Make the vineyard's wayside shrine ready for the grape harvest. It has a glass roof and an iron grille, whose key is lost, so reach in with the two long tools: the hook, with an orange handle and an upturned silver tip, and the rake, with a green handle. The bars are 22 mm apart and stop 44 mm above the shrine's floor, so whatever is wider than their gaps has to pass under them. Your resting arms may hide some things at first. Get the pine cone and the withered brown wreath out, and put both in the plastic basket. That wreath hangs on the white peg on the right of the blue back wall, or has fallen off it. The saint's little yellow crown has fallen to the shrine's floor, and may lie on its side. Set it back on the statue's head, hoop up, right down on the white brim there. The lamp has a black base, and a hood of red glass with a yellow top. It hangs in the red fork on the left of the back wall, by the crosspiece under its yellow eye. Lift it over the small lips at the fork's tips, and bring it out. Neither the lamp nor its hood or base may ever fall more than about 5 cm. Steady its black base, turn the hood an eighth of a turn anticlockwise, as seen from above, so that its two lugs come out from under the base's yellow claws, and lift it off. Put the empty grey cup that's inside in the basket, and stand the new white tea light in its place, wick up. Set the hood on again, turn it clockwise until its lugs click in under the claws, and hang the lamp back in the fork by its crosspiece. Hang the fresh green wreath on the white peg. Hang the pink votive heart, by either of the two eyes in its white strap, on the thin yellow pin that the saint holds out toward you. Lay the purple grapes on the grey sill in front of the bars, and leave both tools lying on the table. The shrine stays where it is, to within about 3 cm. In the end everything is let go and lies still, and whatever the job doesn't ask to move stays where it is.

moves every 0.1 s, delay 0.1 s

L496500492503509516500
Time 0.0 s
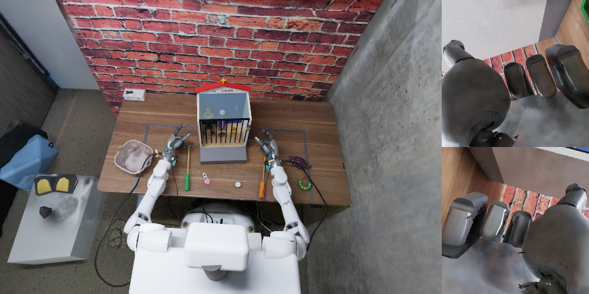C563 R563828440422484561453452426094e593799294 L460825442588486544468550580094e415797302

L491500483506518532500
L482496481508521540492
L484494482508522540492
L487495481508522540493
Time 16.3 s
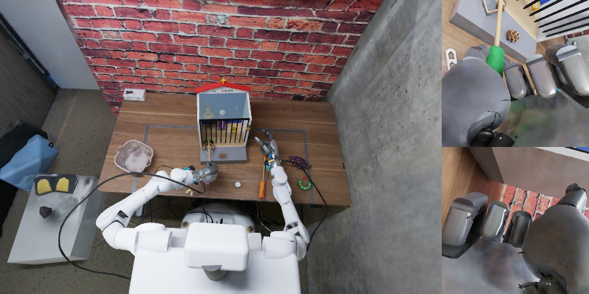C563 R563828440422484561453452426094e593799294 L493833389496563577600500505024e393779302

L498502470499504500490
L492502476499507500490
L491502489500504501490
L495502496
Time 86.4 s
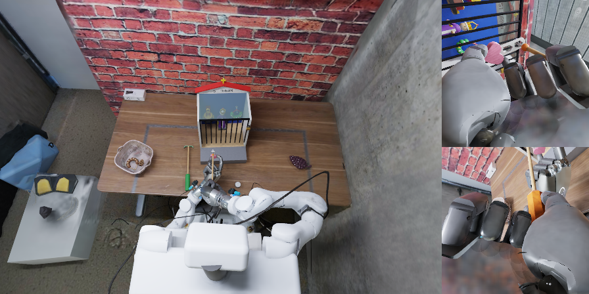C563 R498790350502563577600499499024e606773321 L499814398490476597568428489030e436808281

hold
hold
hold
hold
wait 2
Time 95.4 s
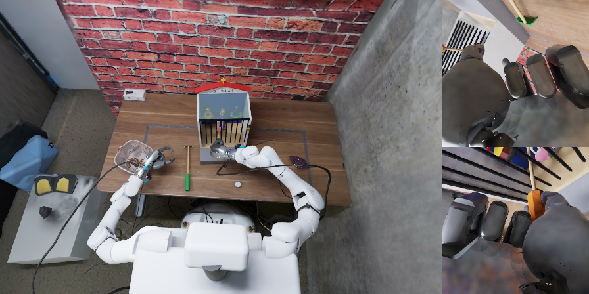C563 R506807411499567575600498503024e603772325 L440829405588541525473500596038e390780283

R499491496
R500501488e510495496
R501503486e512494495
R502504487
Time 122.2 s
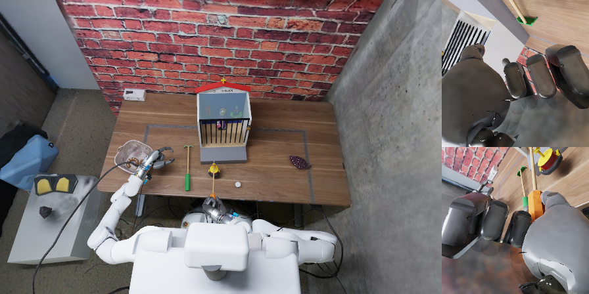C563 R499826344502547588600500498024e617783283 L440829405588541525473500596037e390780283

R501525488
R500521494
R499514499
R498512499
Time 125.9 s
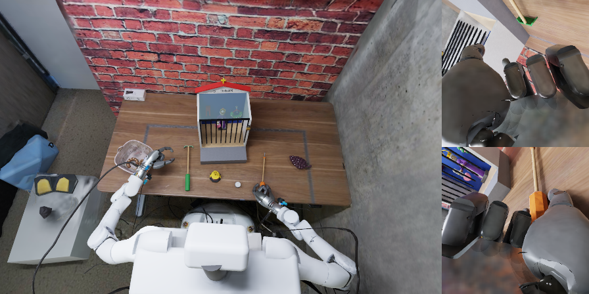C563 R570859374514538591599499485045e625770259 L440829405588541525473500596037e390780283

hold
hold
hold
R499479499499501501500
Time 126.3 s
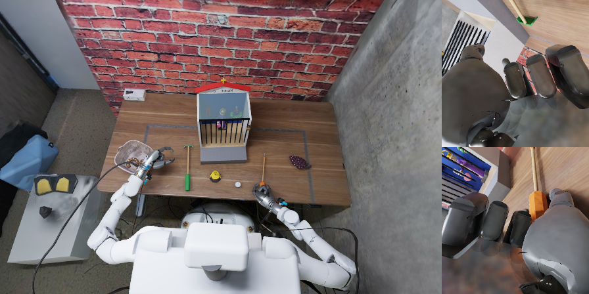C563 R570859374514538591599500485047e624770259 L440829405588541525473500596037e390780283

R498457497498501502500
R485458501489508513506
R473474502480516524506e497504486
R467486504476520530509e488527482 L521499493499506509500
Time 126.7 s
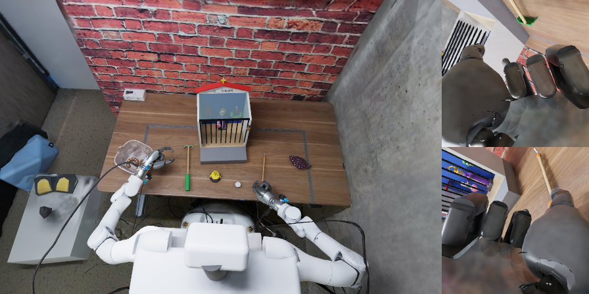C563 R567848374516550585596510475051e628761260 L440829405588541525473500596037e389779282

R468488509476522532506 L543497485498512519500
R470489513477522530508 L556491480498515523500
R468491512476521530506 L557491479498515523500
R467492511476521531509 L558493478497515522500
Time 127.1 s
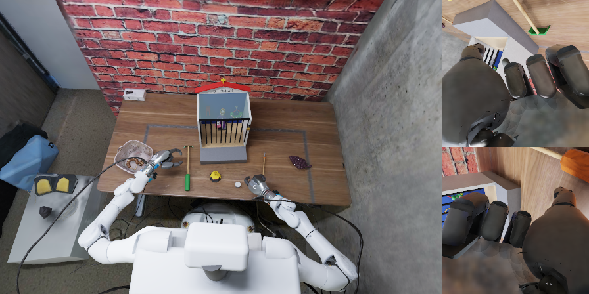C563 R555845376509582557572534440060e623772257 L454828400577562512487497599037e384770283

R468492512476522531507 L558493479497515522500
R469494511476522531509 L557496482498513519500e503506512
R469495510476521531507 L556498486499511516500e511522514
R469495510475522531508 L552504492500506508500
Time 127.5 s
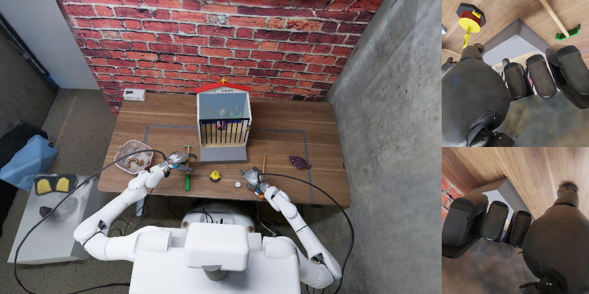C563 R544843379485594531538534414069e615785259 L472829392557582498505499600037e381765286

R469496510475522531506 L548507497501504503500
R463501509478519528506 L543516497
R460508507481517524500 L542519498
R459514504488510514500 L527512498
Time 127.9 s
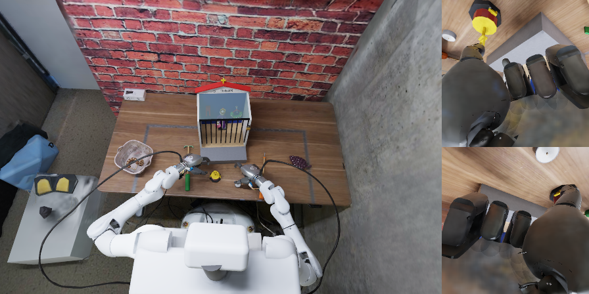C563 R530843384448585510495509400078e599798262 L491834389549587495511499599037e388777291

R461518502494504507500 L512504499
R463519501498501502500 L501500502
R464521501
R477513500
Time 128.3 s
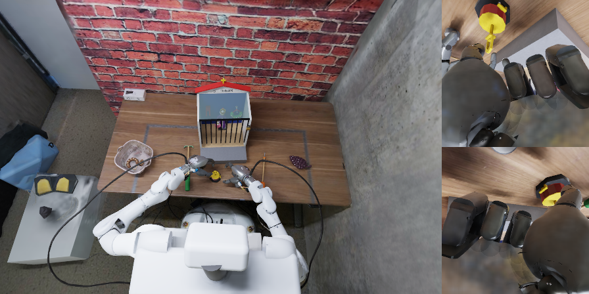C563 R515850386440580507488500401079e588804265 L496836388550587494512500599037e392781292

R491505499
hold
R502500501e504499502
Re504499502
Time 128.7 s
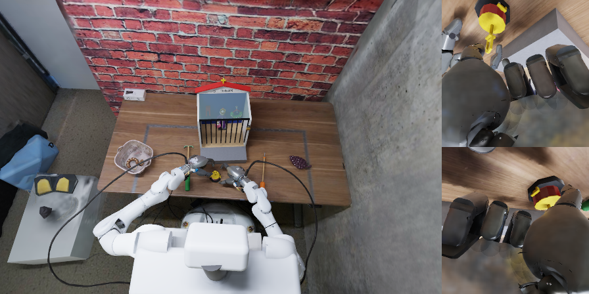C563 R511852385440580507489500401079e585805266 L496836388550587495511500599037e392781292

hold
hold
hold
R494508501
R488516501500498500500
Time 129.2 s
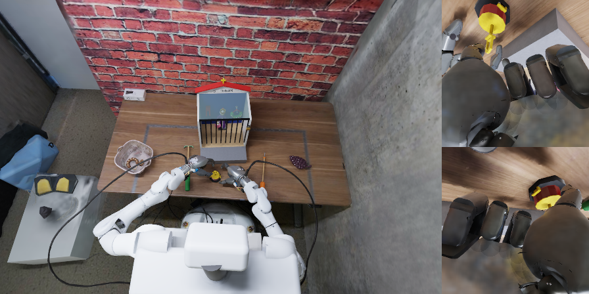C563 R511852386440580507488500401079e586805266 L496837388550587495511500599037e392781292

R485521500
R486520501
R488516501
R489513500
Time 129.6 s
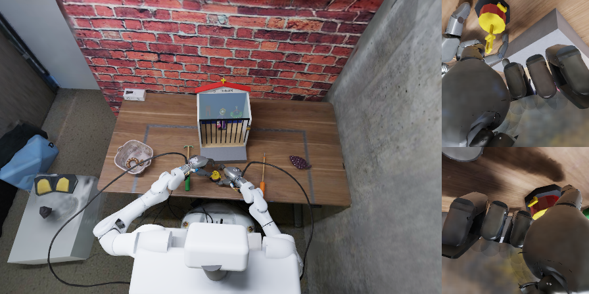C563 R506859386440580506490500401079e584806269 L496837388550587495511500599037e392781292

R494506500500499500495
R497502500500499500495
R500500501500500500489
R500501500500500500489
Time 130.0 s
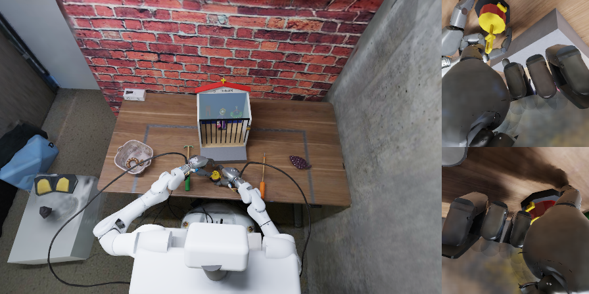C563 R504861387440580506491500400075e582806270 L496837388550587495511500599037e392781292

R500501500500500500489
R500501500500500500489
R501502500500500500489
R501502500500500500495
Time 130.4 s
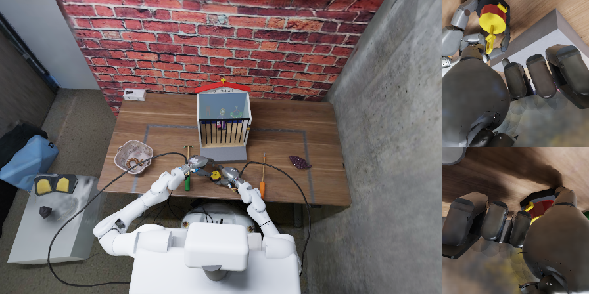C563 R504861387440580506491501400063e582806270 L496837388550587495511500599037e392781292

R501502499499500500495
R501501499499500500495
R501501500499500500505
hold
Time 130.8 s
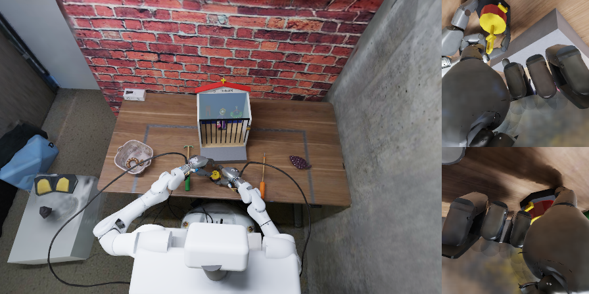C563 R504861387440580506491500400063e582806270 L496837388550587495511500599037e392781292

hold
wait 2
L505509500
L510517500500498500500
L514522499
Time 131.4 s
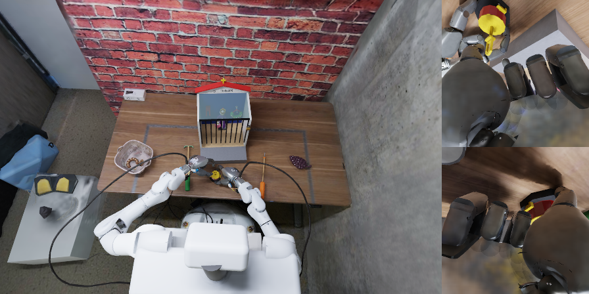C563 R504861387440580505491500400063e582806270 L496839389549587495511499599037e393782292

L515522498499498499500
L512518499
L510514499
L505507500
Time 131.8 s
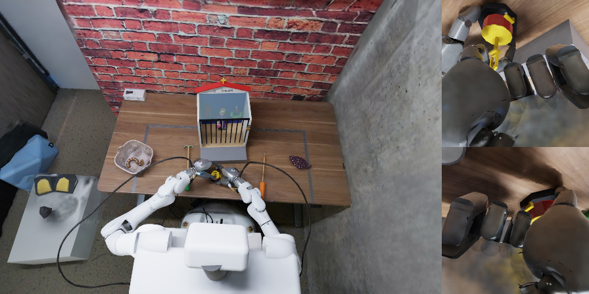C563 R504861387440580505491500400063e582806270 L501847388550587495509500600037e397787292

L502502500
L501499500501500500464
L501499500501500500464
L501500499500500499493
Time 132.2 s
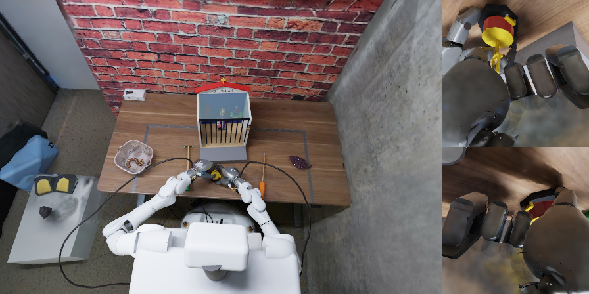C563 R504861387440580505491500400063e582806270 L502848388549587496508500600010e398788292

L501500499500500499493
L501500500500500500493
L500500499
L500500499
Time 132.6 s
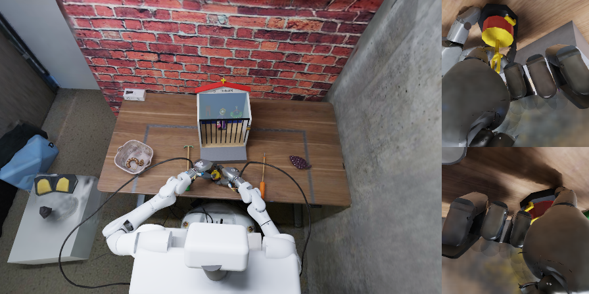C563 R504861387440580505491500400063e582806270 L502848388550587496508500600009e399789292

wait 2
L500500500500491500493
L500499500500482500493
L502500499500478499493
L502500499499477499493
L502500499499477499493
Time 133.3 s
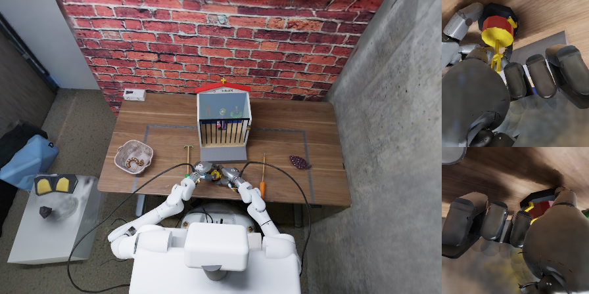C563 R504861387440580505491500400063e582806270 L502848388549587508485499599009e405794286

L502500499500477499493
L502500499500478499493
L503500499500478499493
L503500499500478499493
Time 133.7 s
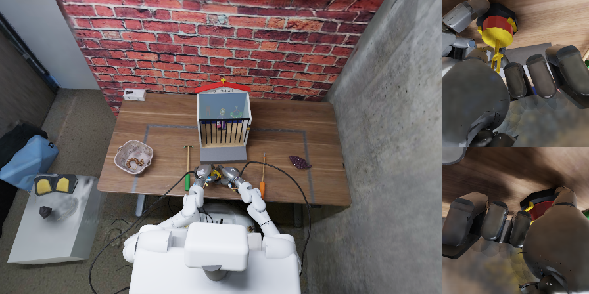C563 R504861387440580505491500400063e582806270 L501847389544587523455499589009e420803281

L504501499499478499493
L504502499499487499493e543509490
L504501500499496499493e522504490
L500505498
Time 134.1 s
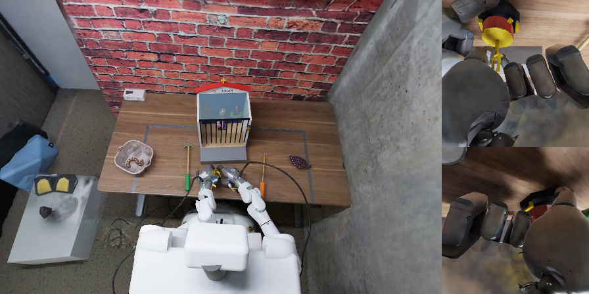C563 R504861387440580505491500400063e582806270 L502846389538586533436499577009e436808279

L499505499
L499504499
L499504498
L499504498
L499504499
L499504499
L499499498
L499494498
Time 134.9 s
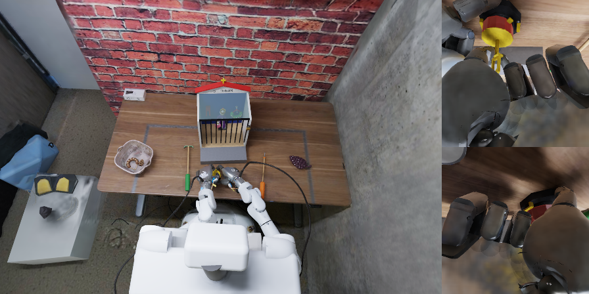C563 R504861387440580505491500400063e582806270 L502846389539586533435500576009e438808277

L500488499
L501481502e508501496
L496476503e508501490
L493481499
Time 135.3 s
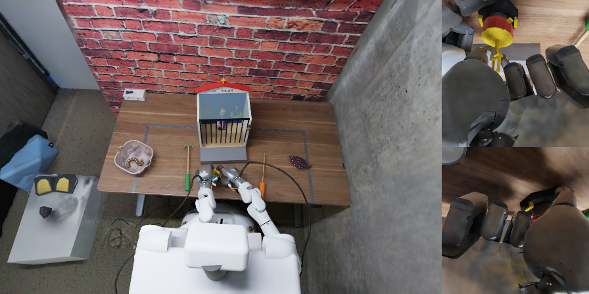C563 R504861387440580505491500400063e582806270 L501842389538587532436500576009e437808277

L478489497
L466493497
R500500499500500500514 L458497496e484494466
R500500500500500500513 L458498495e489493462
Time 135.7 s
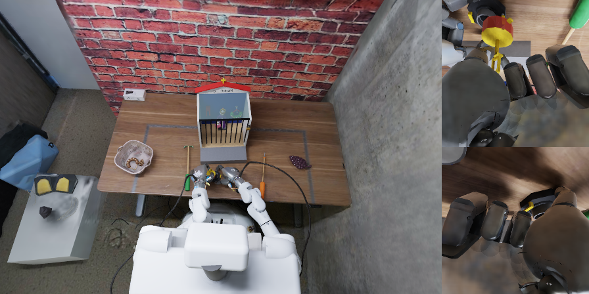C563 R504861387440580505491500400064e582806270 L493840387539587531436501577009e433807272

R497496501500500499506 L457501493
R492490501 L457500493
R490486502501499499500 L471496498
R487483503 L487495500e502498488
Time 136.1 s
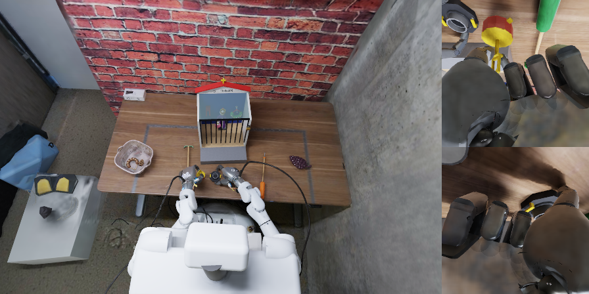C563 R504861386442581504491499400069e582807271 L479841385539587531435502576009e427804262

R490485505 L499496501e508501493
R494490504 L500497501
R496493503 L499498502
R496493502 L499497502
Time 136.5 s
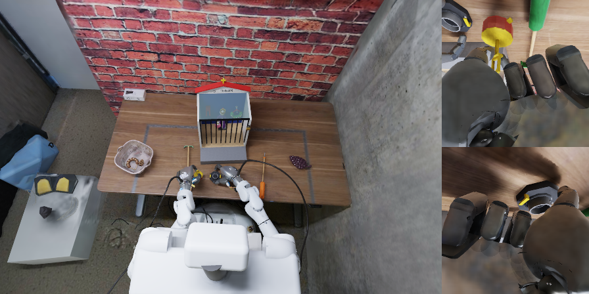C563 R502859387442581504491499400069e581807272 L477840385538587531435501576009e427804259

R496493502 L500497502
R496493502 L500497502
R497495502 L500498501
R498497501 L500498501
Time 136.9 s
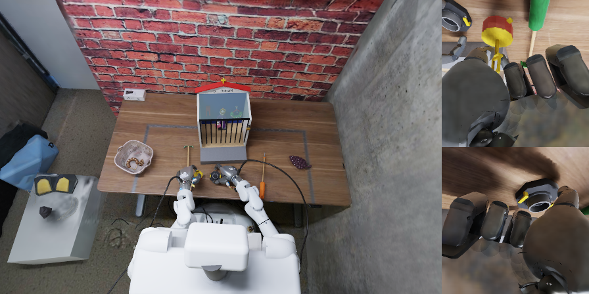C563 R501858387442581505491500400069e581807272 L477840385539587532435501576009e427804259

R499498501
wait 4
R500500500500499500495
R500500500500499500495
R501501500500500500489
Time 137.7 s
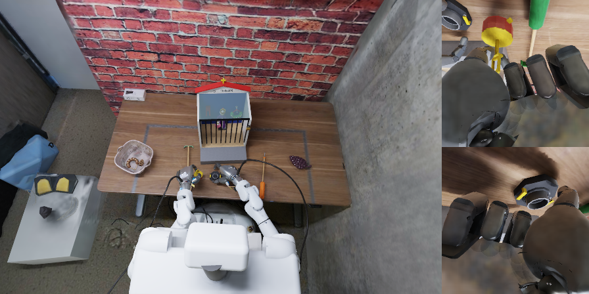C563 R501857388441581505492500400069e581807272 L477840385539587532435501576009e427804259

R502502500500500500489
R501501499500500500489
R501501499499500499489
R501501500500500499489
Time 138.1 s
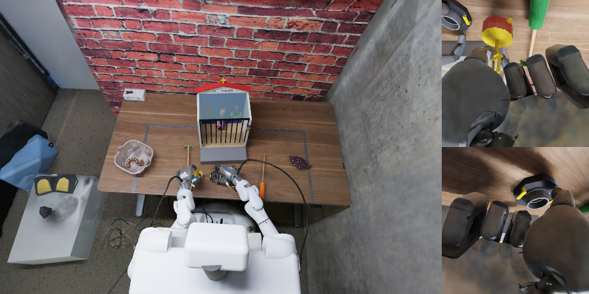C563 R501857388441581505492500400050e581807272 L477840386539587532435501576009e427804259

R501500501500500500489
R500499500500500500489
R500500500500500500489
R500500500500500500489
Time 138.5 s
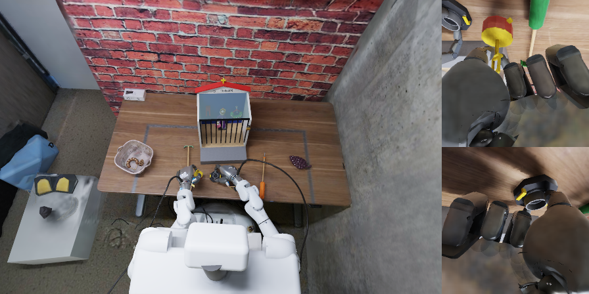C563 R501857388441581505492500400032e581807272 L477840386539587532435501576009e427804259

R500500500500500500489
R500500500500500500495
R500500500500500500495
R500500500500500500495
